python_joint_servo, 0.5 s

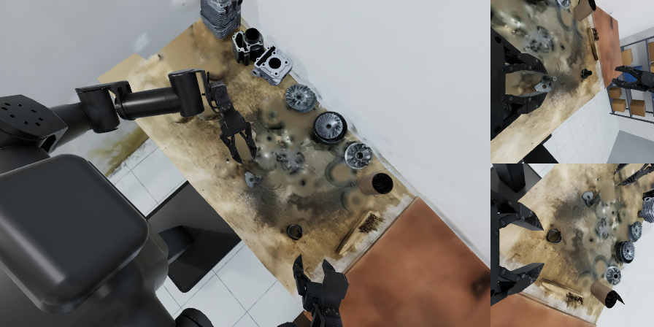R joints 37 -33 -36 -140 7 55 67, 290 -395 146, 43 28 -86, 61 -79 4, 71. L joints -24 30 -35 -102 -6 17 -78, 363 -7 127, -19 -73 -65, -95 30 -5, 39. Camera 242 -123 912, 13 13 -98, 74 -67 1
right.servo_j([0.652, -0.574, -0.623, -2.436, 0.123, 0.959, 1.174])
right.gripper.move(0.071)
left.servo_j([-0.413, 0.526, -0.619, -1.785, -0.099, 0.304, -1.370])
left.gripper.move(0.039)

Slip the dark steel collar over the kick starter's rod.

right.servo_j([0.411, -0.860, -0.157, -2.319, 0.172, 1.132, 1.101])
right.gripper.move(0.070)
left.servo_j([-0.330, 0.676, -0.467, -1.798, -0.013, 0.183, -1.448])
left.gripper.move(0.040)
